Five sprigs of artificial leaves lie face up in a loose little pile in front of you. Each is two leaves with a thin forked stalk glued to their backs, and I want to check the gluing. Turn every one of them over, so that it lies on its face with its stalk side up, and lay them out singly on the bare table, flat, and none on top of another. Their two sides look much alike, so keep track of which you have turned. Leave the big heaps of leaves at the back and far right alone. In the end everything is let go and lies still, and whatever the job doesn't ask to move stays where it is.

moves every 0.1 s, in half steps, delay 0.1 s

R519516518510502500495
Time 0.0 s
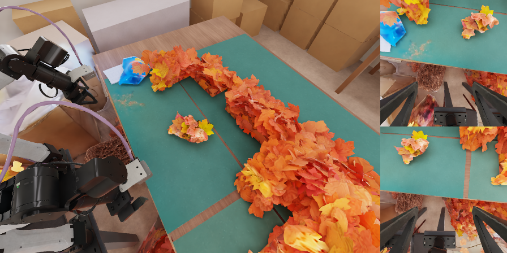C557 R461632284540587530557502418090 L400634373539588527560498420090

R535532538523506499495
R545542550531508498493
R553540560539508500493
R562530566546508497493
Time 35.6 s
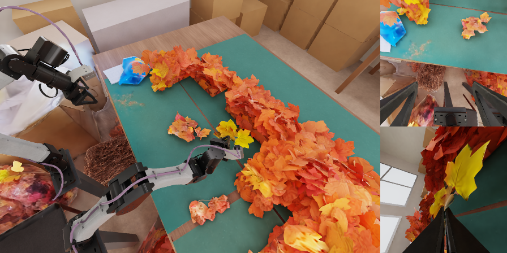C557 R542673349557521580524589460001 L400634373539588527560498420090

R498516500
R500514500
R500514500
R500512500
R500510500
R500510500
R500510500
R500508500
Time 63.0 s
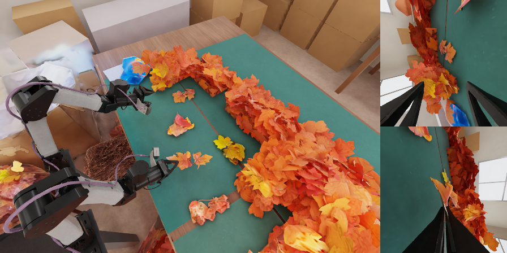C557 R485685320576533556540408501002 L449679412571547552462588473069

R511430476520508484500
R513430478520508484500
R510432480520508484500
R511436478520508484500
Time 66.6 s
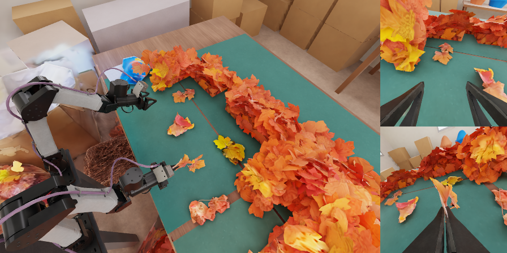C557 R486674315583521552543536417002 L448681411572546552565481426069

R502500498624532579500 L514504472408438430495
R502502500619530576500 L526510446436448446495
R500502500594524560500 L526512442462462466493
R500502500590524558500 L521516437475464474493
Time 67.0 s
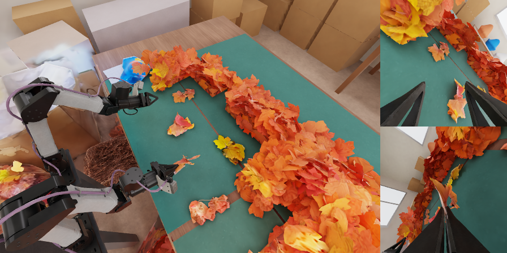C557 R487673315583522551503590456002 L454682403573545551565432467063

R500502500594524559500 L513512446482460478493
R500502500581522552500 L504510462490462481493
R517526495567518541500 L507512455490462481493
R532552492555516530500 L508514451490460481493
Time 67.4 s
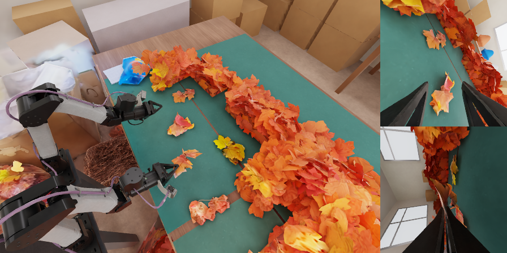C557 R487673314583522551479597491002 L459684394571544556562424481054

R534556493541514521500 L502518460491462484500
R542548494540512514500 L504522452491462484500
R549526500546512506500 L502524451490458481500
R546516504541510500500 L498520461491462486500
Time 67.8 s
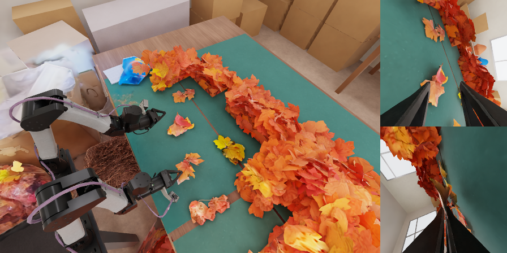C557 R492686312583527548463592512002 L465685383567541562556418494048

R529518500529506500500 L504518454492460482500
R513506505518502493500 L509510455492458480500
R509500508512500492500 L507508465493462482500
R507500508506500493500 L507512457493462482500
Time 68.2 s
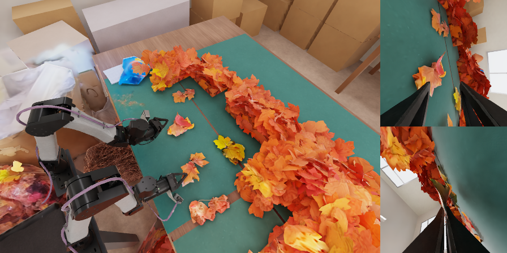C557 R496691311585523548461589525002 L469688372562539568548413507048

R505496505503500495500 L506518454493458482500
R505494503501500494500 L502520462495462487500
R505498503 L501534467496464489500
R504500503 L497544483497466493500
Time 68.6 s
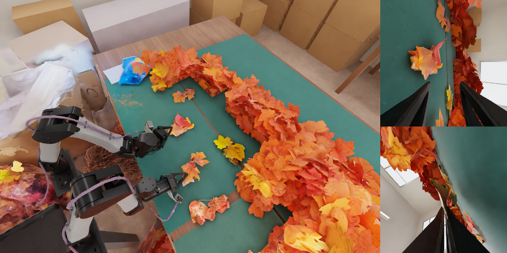C557 R496691311585521548462589528002 L475690362557536574536408517048

L498548491499468494500
L488538499500476500500
L481530512504482503500
L484524517503488505500
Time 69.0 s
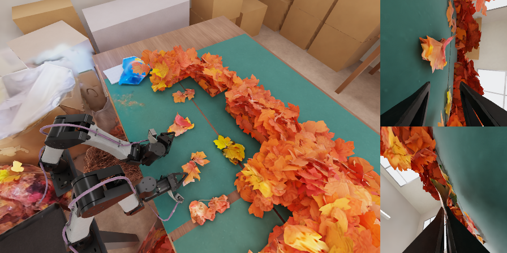C557 R497691311585520548463589528002 L478696359550536579528407524048

L488526520505490505500
L490526518505492505500
L490522518505494505500
L490518520505494503500
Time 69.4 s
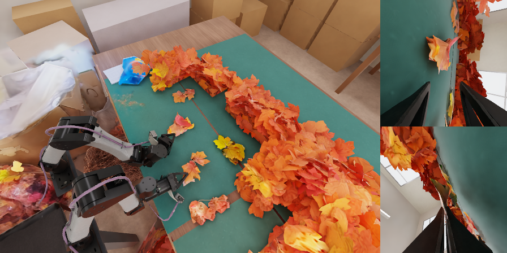C557 R497691311585520548464589527002 L478700359549536579528407525048

L491516523505494503500
L491516523505494505500
L492514519505494505500
L490508516505496507500
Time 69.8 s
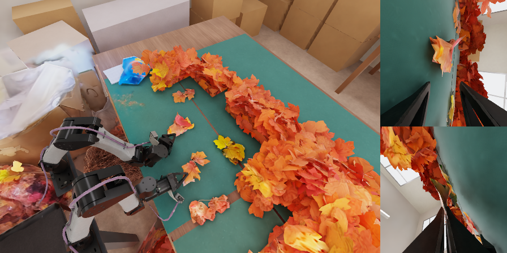C557 R497691311585520548464589527002 L479703361549536580527407525048

L489506514505496507500
L487504514505496507500
L487504512505496507500
L487504512505496507500
L487504512505496507500
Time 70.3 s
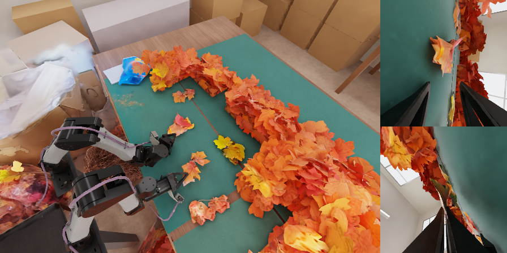C557 R497691311585520548464589527002 L479703361549536580527407525048

L490504510505496507500
L491504506505498505500
L493506503
L496504499
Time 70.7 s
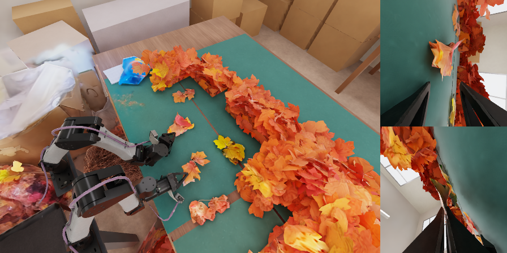C557 R497691311585520548464589527002 L478703363547535581528407524048

L496504499
hold
hold
L498502498
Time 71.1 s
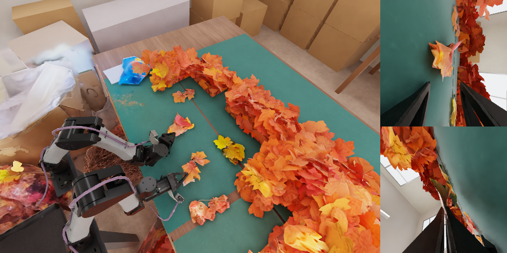C557 R497691311585520548464589527002 L478703363547535581529407523048

L496504497
L496504499
hold
hold
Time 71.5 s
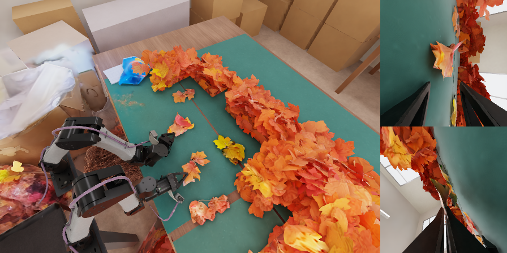C557 R497691311585520548464589527002 L477703363547535581529407523048

hold
hold
R500500500500500500540 L513508505
R500500500500500500540 L522516511496502499500
R496512499489498512540 L528518520
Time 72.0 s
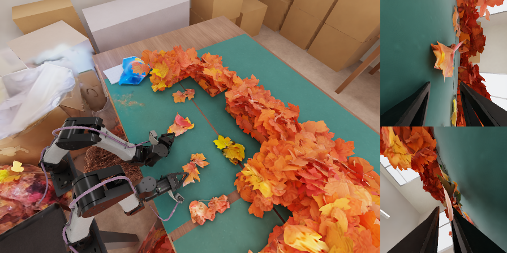C557 R497691311585520548464589527029 L478704363546535582529407523048

R491524496477498522528 L530512531496504501500
R485530493467496530522 L527514536497504504500
R484522490462494533508 L525514536497506505500
R467522483458492536500 L524512530497506505500
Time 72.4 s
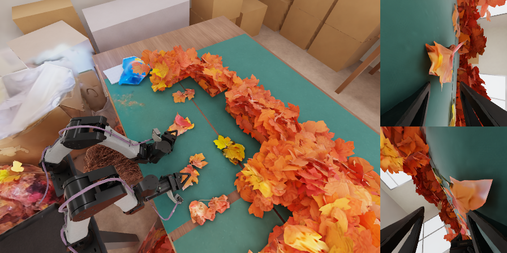C557 R496694311582535546454587517070 L481704369546533582527406523048

R451526471455492540500 L522512523496506507500
R427528456456490542500 L519510514497506505500
R413530447459490540500 L516510510497506505500
R408534444464490537500 L513508507497506505500
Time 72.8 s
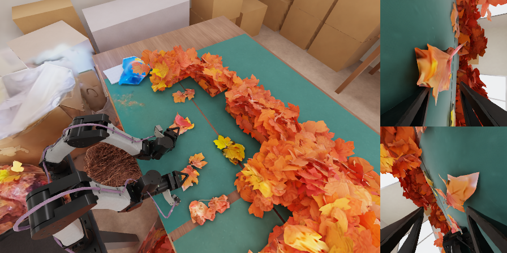C557 R491694308575552542442582502070 L483704372546533582527406523048

R418514450471494529500 L513506507497504505500
R436490462481496521500 L511506506497504504500
R452470474489496512500 L511504506
R459470479492498509500 L509504504
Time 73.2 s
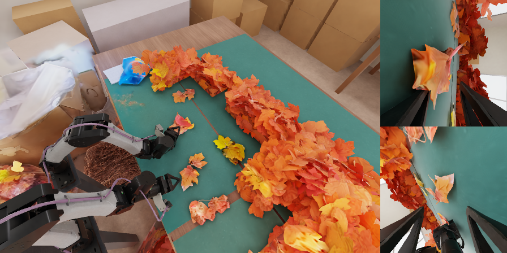C557 R482692303567563538434575493070 L484704373546534582528407523048

R463480482492498509500 L509502504
R470492486492498509500 L509504504
R480500490494498507500 L509504504498502502495
R485502493495500505500 L509502504498502502495
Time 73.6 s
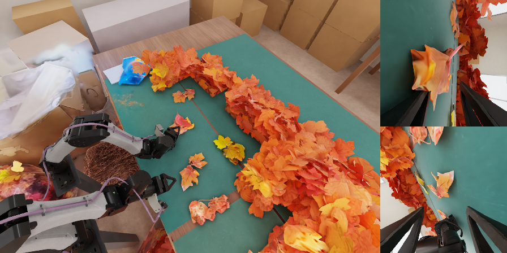C557 R478688301565566537432572490070 L483705373546534582528407523046

R491498496 L509502504498502502493
R493494496 L510500502498504502493
R496492497 L506500499498502500493
R498490500 L504500499498502500493
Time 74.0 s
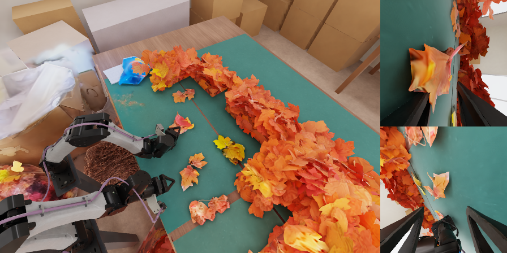C557 R477689300564568536430571489070 L484705374546535582529407523036

R500492500 L502500498500500500493
R500496498 L502498498500500498493
R502496498 L502498498500500498493
R502496498 L500498498500500498493
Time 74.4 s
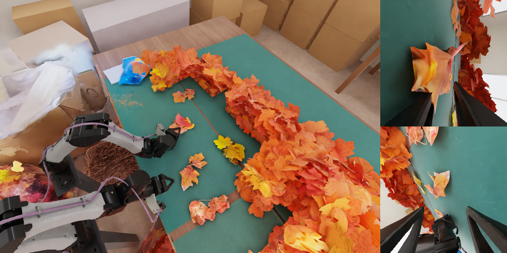C557 R477689300564568536431571489070 L485705374546535581530407524027

R502498498 L500498500500500498493
R502498498 L500498500500500498493
L500498498500500498493
L500498500500500498493
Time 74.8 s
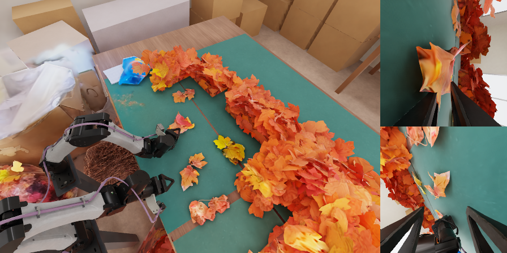C557 R477688300564568536431571489070 L485705374546535581529407524017

L500498500500500500493
L498500500500500500495
L498502500500500502506
L498494500
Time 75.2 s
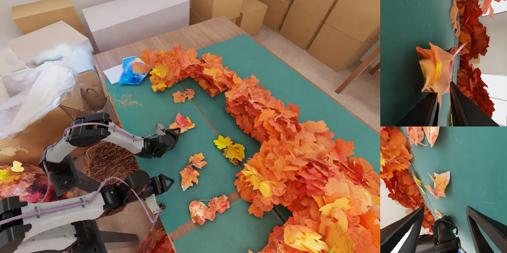C557 R477688300564568536431571489070 L485705374547535581528407523016

L498488500
L498482500
L498476500
L498472500
L498466500
L498464500
L498466500
L500466500
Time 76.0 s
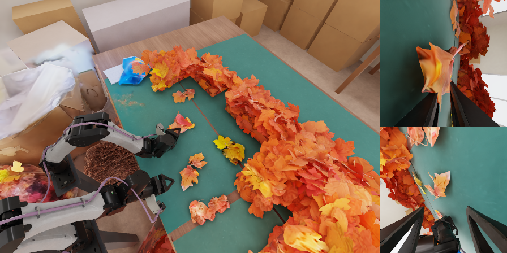C557 R477688300564568536431571489070 L485704374546536581530407524016

L500468500
L500468500
L500468500
L500470500
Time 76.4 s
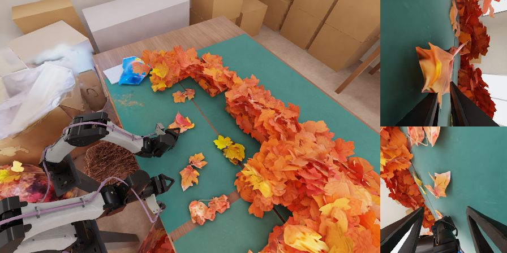C557 R477688300564568536431572489070 L484704374546536581530408524016

L502478500
L500490500
L498504500500500500506
L498506500
